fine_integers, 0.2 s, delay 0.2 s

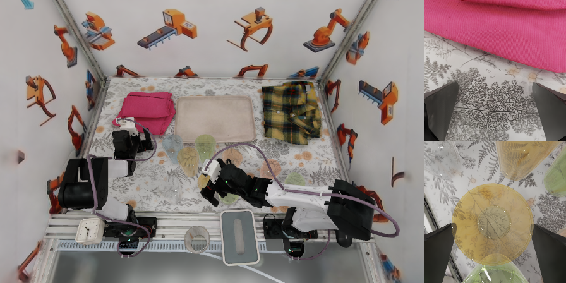R 148 0 73, 35 73 -58, 90 -43 0, 95. L 369 329 29, 88 8 -47, 11 -99 3, 95. Camera -137 -6 946, 48 0 -88, 1 -100 0
14834,2,7267,-20591,-12928,-10533,9540,36907,32890,2875,-26584,-1716,-16025,9540

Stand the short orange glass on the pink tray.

15410,1250,7407,-20702,-13112,-10323,9540,36912,32891,2881,-26582,-1716,-16029,9540
